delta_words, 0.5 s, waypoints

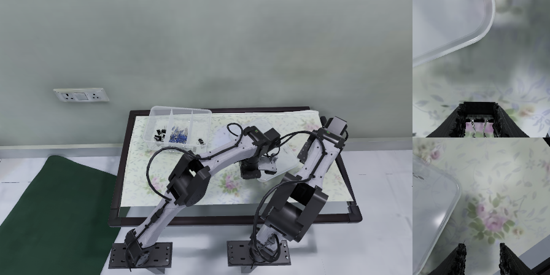R 362 802 428, 20 95 25, 80 -1 -60, 29. L 142 884 423, 1 100 0, 5 0 -100, 24. Camera 938, -1 83 56, 100 2 0

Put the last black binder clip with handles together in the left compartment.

R right 0 open 1 L left 2 up 11 near 1 tipaway 0 close 3
